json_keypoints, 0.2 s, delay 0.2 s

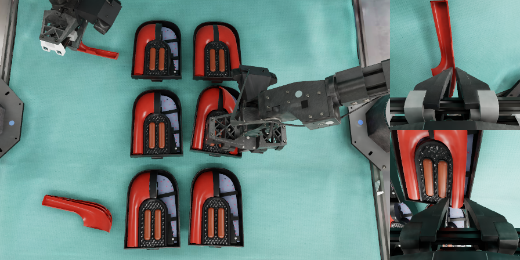R -57 -102 66, -12 16 -98, -5 -99 -15, 24. L 180 260 52, -24 7 -97, -93 27 25, 4. Camera -192 -10 791, 23 -1 -97, 1 -100 1
{"right": {"points": [-42.5, -121.0, 183.8, -55.6, -80.3, 69.5, -57.8, -123.7, 62.8]}, "left": {"points": [208.9, 252.1, 168.0, 168.9, 263.3, 54.8, 191.0, 257.0, 48.8]}}

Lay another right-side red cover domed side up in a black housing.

{"right": {"points": [-40.7, -123.4, 183.5, -54.3, -94.3, 67.5, -55.2, -114.0, 64.4]}, "left": {"points": [208.6, 252.1, 167.9, 170.4, 263.1, 54.3, 189.0, 257.7, 49.3]}}
